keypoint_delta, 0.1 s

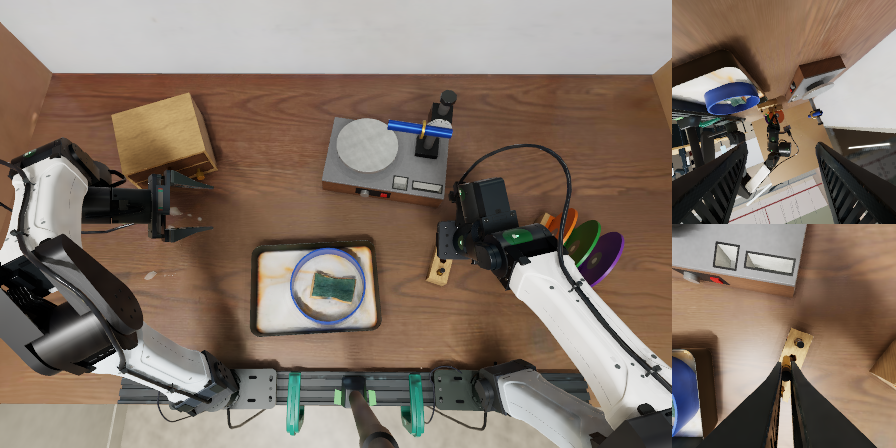R 225 684 217, -3 93 38, 100 3 0, 10. L -232 596 243, 84 51 18, 1 -35 94, 69. Camera 786, 0 94 34, 100 0 0

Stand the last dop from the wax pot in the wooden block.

R504514497517502498498501498 L500500500500498504500502496
